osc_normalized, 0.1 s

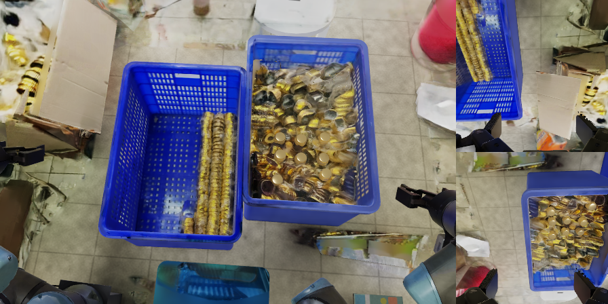R 377 -454 723, 51 0 -86, 0 100 0, 88. L 373 459 729, 50 -1 -87, 0 100 -1, 88. Camera 132 -45 1550, 33 4 -94, 11 -99 0

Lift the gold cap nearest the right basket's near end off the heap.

[0.048, 0.010, -0.035, 0.038, 0.035, 0.000, -1.00, 0.000, 0.000, 0.000, 0.000, 0.000, 0.000, -1.00]
